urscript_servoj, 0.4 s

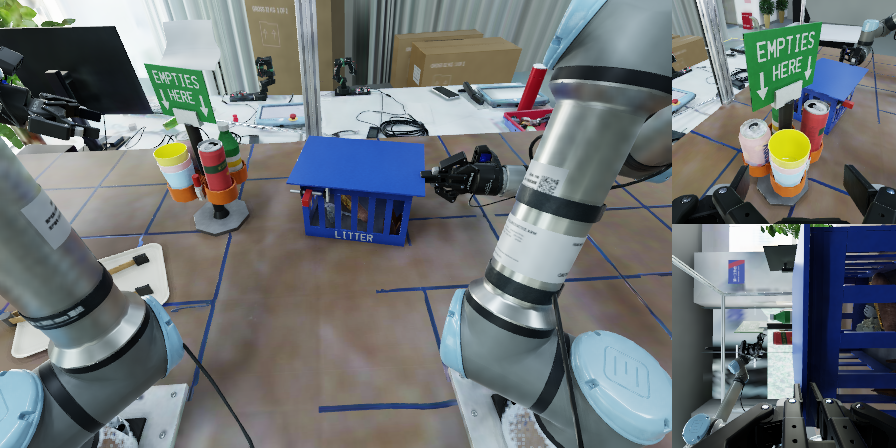R joints 55 -65 109 -44 -26 -92, 496 -262 189, 15 99 0, 0 0 -100, 13. L joints -44 -96 -96 -114 38 131, 536 432 333, 32 -80 -50, -92 -39 2, 84. Camera -144 -25 651, 73 -3 -68, -6 -100 -2
servoj([0.9589, -1.1406, 1.9103, -0.7723, -0.4549, -1.5987]) # right
rq_move(215) # right
servoj([-0.7711, -1.6699, -1.6749, -1.9976, 0.6623, 2.2804]) # left
rq_move(0) # left

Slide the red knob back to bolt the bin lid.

rq_move(216) # right
servoj([-0.7674, -1.6664, -1.6638, -2.0058, 0.6718, 2.2832]) # left
